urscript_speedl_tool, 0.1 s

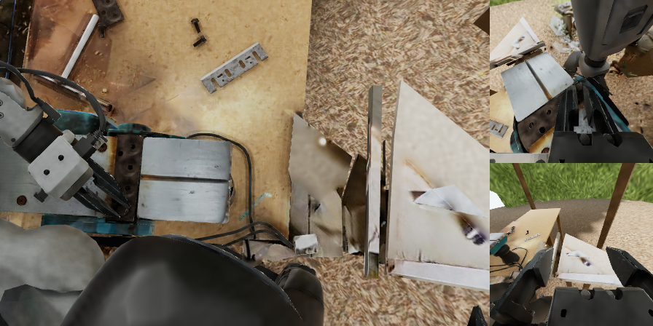R 281 530 -76, 4 26 96, 100 4 -5, 80. L -152 599 45, 65 49 -58, -67 0 -74, 11. Camera 761, 0 99 16, 100 0 0

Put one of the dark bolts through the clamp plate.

speedl(in_tool([0.000, 0.000, 0.000, 0.00, 0.00, 0.00]), a=5) # right
rq_move(0) # right
speedl(in_tool([0.001, 0.000, 0.003, 0.00, 0.00, 0.00]), a=5) # left
rq_move(255) # left
